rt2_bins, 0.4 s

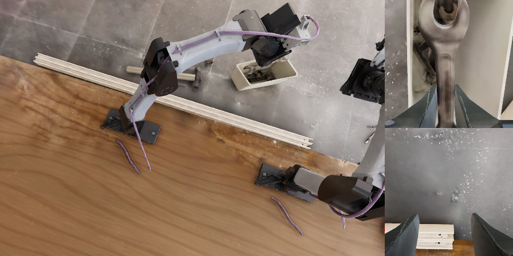R 308 -336 229, 54 3 -84, 6 -100 0, 42. L 340 -80 174, 31 -48 -82, -82 -57 3, 14. Camera -110 22 920, 20 7 -98, 34 -94 0

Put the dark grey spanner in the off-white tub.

0 128 128 128 128 128 128 132 127 127 127 128 129 128 255
